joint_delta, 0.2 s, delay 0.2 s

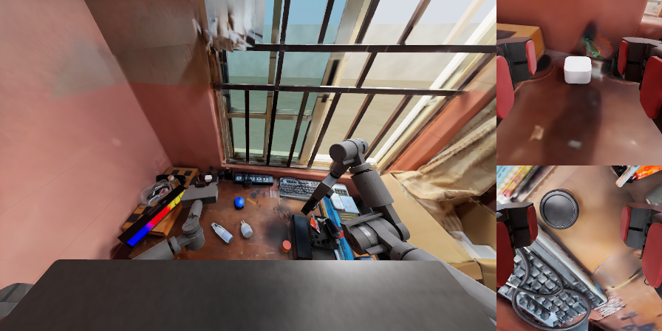R joints 147 -93 71 65 17 -115 -21, 584 -374 59, 8 4 -100, -67 75 -2, 106. L joints -91 -95 137 -77 72 56 -87, 780 292 82, 92 14 -37, 14 -99 -4, 106. Torso joints 582. Base. Head 0 43. Camera 134 -1 795, 73 0 -68, 0 -100 0

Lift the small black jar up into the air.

R494500499497498509499499 B500500500 E500500
